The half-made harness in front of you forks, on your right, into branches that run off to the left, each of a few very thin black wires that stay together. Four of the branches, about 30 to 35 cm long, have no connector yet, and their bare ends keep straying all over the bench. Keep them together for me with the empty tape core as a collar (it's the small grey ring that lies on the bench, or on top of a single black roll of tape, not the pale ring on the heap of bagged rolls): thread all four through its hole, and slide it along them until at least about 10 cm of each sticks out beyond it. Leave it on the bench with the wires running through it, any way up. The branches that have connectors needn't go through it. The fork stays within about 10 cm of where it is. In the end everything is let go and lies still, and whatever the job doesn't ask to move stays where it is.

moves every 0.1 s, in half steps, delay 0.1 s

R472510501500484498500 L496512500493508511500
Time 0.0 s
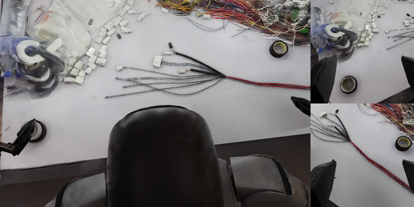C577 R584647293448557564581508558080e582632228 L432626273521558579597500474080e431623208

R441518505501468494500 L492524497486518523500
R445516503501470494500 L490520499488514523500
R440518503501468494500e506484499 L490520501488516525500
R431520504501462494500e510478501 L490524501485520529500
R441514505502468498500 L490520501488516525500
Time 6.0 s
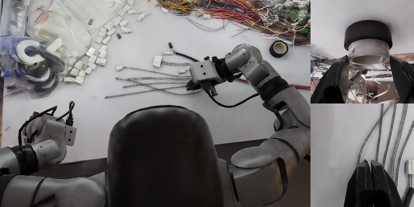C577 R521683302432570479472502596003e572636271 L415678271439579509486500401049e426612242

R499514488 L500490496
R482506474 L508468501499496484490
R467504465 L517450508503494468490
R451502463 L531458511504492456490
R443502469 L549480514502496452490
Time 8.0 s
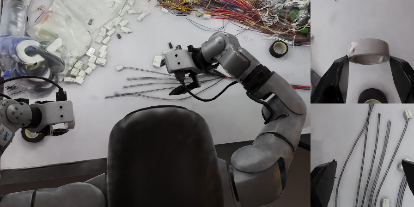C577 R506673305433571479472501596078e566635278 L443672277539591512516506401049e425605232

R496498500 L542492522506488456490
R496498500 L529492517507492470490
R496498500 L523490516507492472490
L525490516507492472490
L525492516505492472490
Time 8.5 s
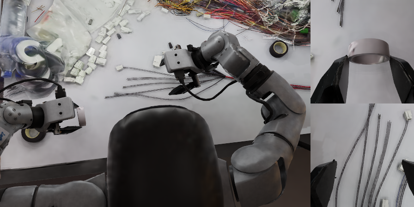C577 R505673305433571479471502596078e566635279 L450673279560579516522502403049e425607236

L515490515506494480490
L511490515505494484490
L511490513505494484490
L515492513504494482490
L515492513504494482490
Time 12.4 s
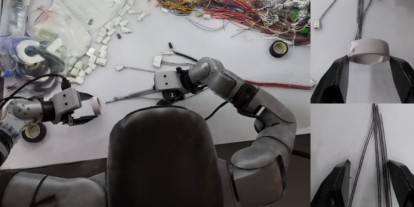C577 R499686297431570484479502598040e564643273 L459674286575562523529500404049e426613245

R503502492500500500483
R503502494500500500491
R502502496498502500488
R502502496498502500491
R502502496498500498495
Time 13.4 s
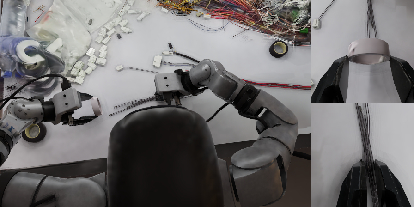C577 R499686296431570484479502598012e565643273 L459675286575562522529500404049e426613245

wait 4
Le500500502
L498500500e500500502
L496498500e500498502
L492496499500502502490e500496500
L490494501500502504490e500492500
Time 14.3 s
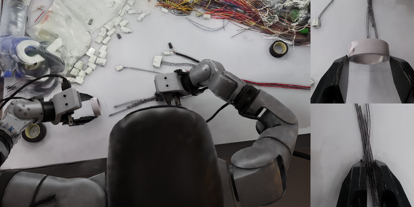C577 R499686296431571484479502598012e565643273 L459675286575563522528500404049e426613245

L488496499499500506490e500490500
L484496499499500508490e500488498
L480498494497498508490e500488496
L479500492497498508490e500486496
L477498492497498510490e501486494
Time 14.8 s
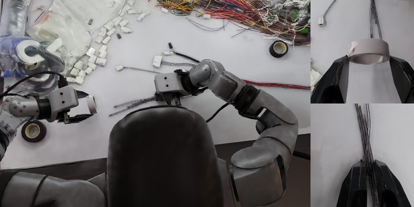C577 R499686296431571484479502598012e565643273 L456673287572566522528503404049e426610245

L477498490497498510490e501486494
L475498488497498510490e499486492
L475500488497498510490e501486492
L473500488497496510490e499486490
L471500487495494510490e499486490
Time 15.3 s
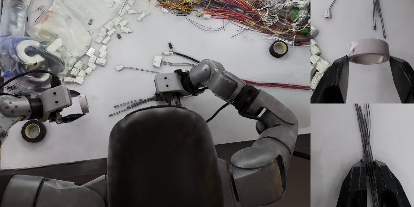C577 R499686296431571484479502598012e565643273 L451671287567570524529506404049e426607243

L471500485495494508490e499488488
L473502484495492508490e499490488
L473502484495492506490e499492486
L476506480493492505490e499494484
L478508480494492503490e497496486
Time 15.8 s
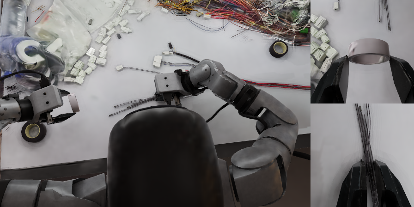C577 R499686296431571484479502598012e565643273 L445668287562573530534509406049e426605240

L482506482496492502490e497498486
L484508480496492502490e497500486
L487508483496492500490e497502486
L492512481494492497490e497504488
L494520477490492497490e497506490
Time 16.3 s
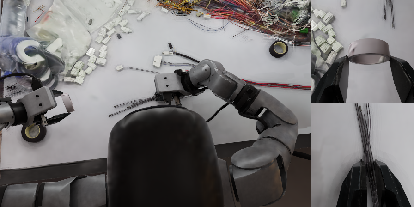C577 R499686296431571484479502598012e565643273 L443667286560572535540512409049e425605236

L499514484492494495490e497506492
L505512488494496495490e497508494
L507512489497498494490e496510496
L511510493497500494490e498510498
L514508495499502494490e498508500
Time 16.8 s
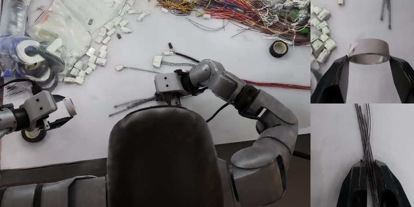C577 R499686296431571484479502598012e565643273 L444669284563568536544507410049e425607235

L518506498499504494490e498506504
L520506496497504494490e499504508
L521512490492504495490e499502510
L521514488490506495490e499500512
L521514488492506495490e499502512
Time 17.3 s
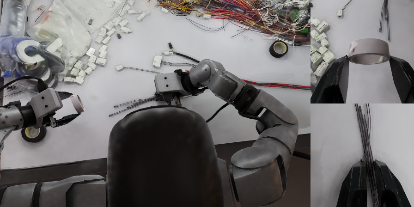C577 R499686296431571484479502598012e565643273 L449668287568563536542507409049e424610235

L520518484488506495490e499500514
L518516482488506497490e501498512
L517512486492506497490e501496512
L516514483490506499490e501496512
L515512485492506499490e501496512
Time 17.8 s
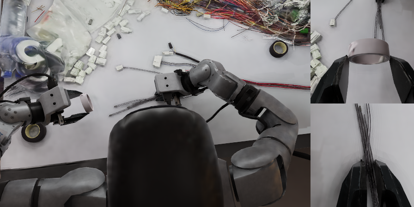C577 R499686296431571484479502598012e565643273 L455669287573561531537504407049e424611238

L513510485492506499490e501496510
L509510485492506501490e501496508
L509506489494506501490e501496508
L507506489494506501490e501496508
L507506491496504502490e501496506
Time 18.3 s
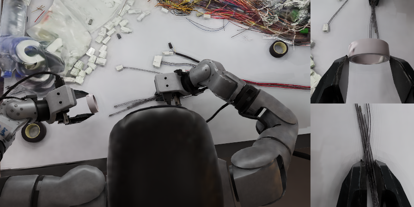C577 R499686296431571484479502598012e565643273 L458669287575561526532502405049e424610240

L505504490496504502490e502496504
L503504492e500496504
L503504494e500498502
L501502494e500498500
L498502496e500500500
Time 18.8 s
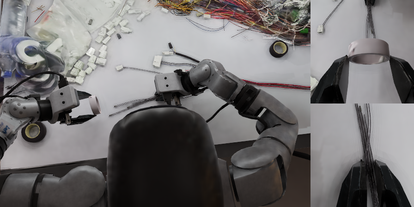C577 R499686296431571484479502598012e565643273 L459670286575562523529500404049e424610242

L498500496
hold
hold
hold
hold
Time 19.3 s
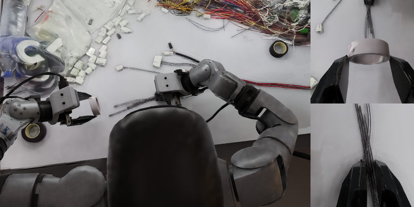C577 R499686296431571484479502598012e565643273 L459670285575562523530499404049e424610242

hold
L500514500
L500530498
L500542496
L498544496500502500490
R500500500500502500495 L498528498
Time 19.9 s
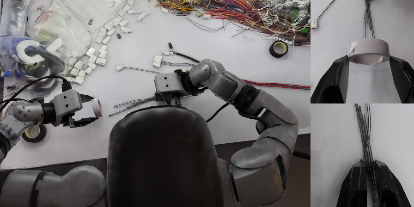C577 R499686296431571484479502598012e565643273 L460675285575562522529499404049e424612244

R500498500500500500495 L496512500
L496504498
L498504498
L498502498
L498504498
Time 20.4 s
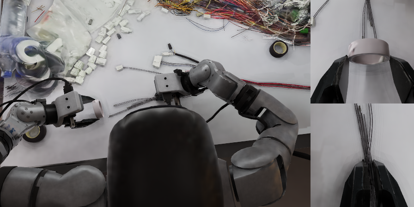C577 R499686296431571484479502598007e565643273 L460677285575562522528500404049e424614246

R500486502 L500504496
R500472502 L500506498
R498450504 L502506500
R491430509505502507500 L502506500
R489442509505500509500 L510504503
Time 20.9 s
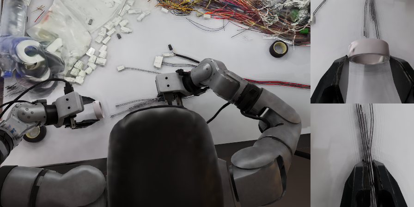C577 R501683295433573483480505598007e566641273 L460678285576562522528499404049e424614246

R489464507505500507500 L518504506
R489478509505500507500 L523496514
R489482511507500507500 L526486522
R489482513507500507500 L523476532
R489484513507500507500 L525468538
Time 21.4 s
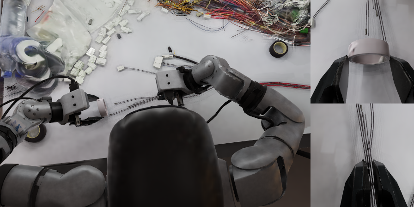C577 R501679295433572483480505598007e567640274 L463678287575563521528499404049e425614248

R491486509506500505500 L527476531
R493490505 L533490517
R496494502 L548510500
L561520493
L565518496
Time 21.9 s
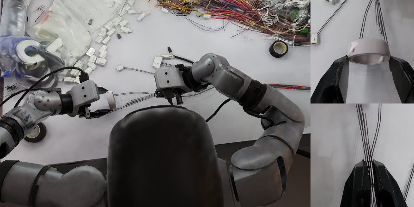C577 R500677296431571485480502598007e567639274 L470676291575562522529499404049e425614251

L560512503
R500506500 L563506514
R500512500 L570500520
R504514502500500500523 L568494520
R510514503500500500523 L557490519
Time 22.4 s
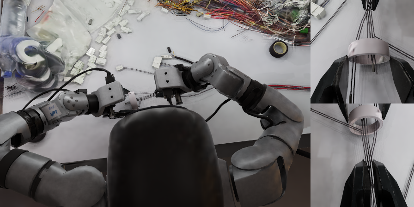C577 R499677296431570485480502598011e567639274 L484680292575563521528499404049e428617258

R532490507500500498514 L549490518
R551466513 L545490518
R561448516 L545492518
R537458507 L533490515
R541464510498500502512 L535490515
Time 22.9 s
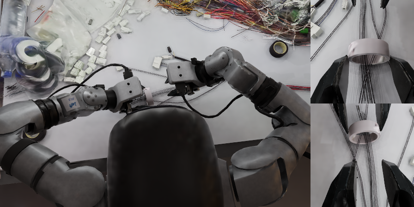C577 R508672299432572486481501598029e572635273 L494680294575563521528499404049e432619264

R553464513498502500512 L541490518
R564460520498504498507 L546490520
R566462522500506498520 L544490524
R572466525500508498520 L546488524
R568470520500508498511 L544488524
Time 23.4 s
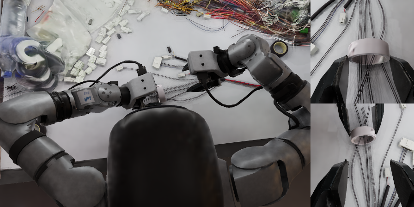C577 R520664303432572487482501598054e577628270 L503680297575563521528498404049e436621269

R558472519500508498521 L532490521
R551478517500506498519 L524490518
R545482516500506498510 L519488514
R537486513 L517488512
R533490511498506498500 L515488511
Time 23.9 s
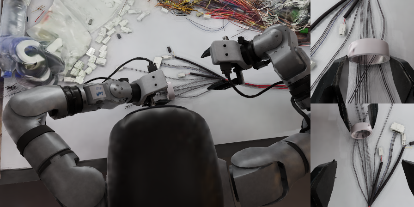C577 R530659306433573489486501599078e580624268 L508680299575563521529498404049e440622273

R529492509498506498500 L515486511
R525494508 L513486511
R522494506 L513486509
R516496505e504480498 L515490509
R512498503e504478498 L517492512
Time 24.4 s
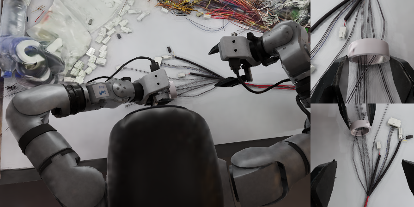C577 R534658307433574490487502599078e581622267 L509681299575563521529498404049e441623274

R508502501 L513492509
R506506501 L509496507
R508502503 L506498505
R508500505 L506498505
R506500503 L504498504
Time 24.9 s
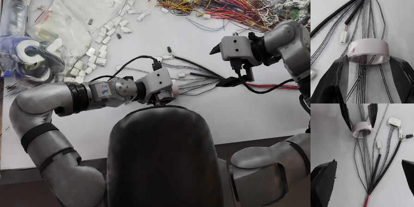C577 R535657307433574490487502599078e581620267 L511681300575562522529499404049e442623275

R504500502 L504498502
L504496500
L504496500
L504498502
L502498500
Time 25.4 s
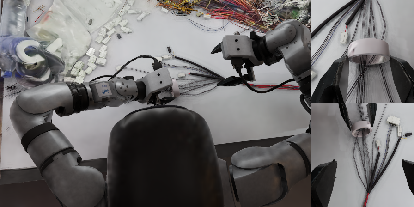C577 R535658308433574490488502599078e581620267 L511681301575562522529499404049e442623275

L502498500
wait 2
L500488500
L500480500
L474474494
L447472489
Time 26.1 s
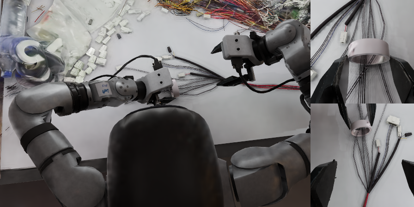C577 R535657308433574491488502599078e581620267 L510679300574563522529500404049e441622274

L433474484
R478512496500496500500 L440482473502506496490
R457522492500494502500e491508513 L438490470502506496490
R455522490500494500500e491508513 L450496475
R453526488498492502500 L448500471
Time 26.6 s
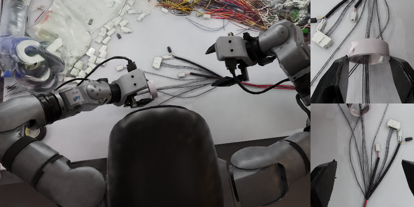C577 R531659307433574490486501599078e580621269 L495676298574563524531500405049e432617264

R445528485498490504500 L440500471
R455526490500492500500 L446498475
R455526490500492498500 L446500475
R447528487500492500500 L436502474
R453524488500492502500 L442502477
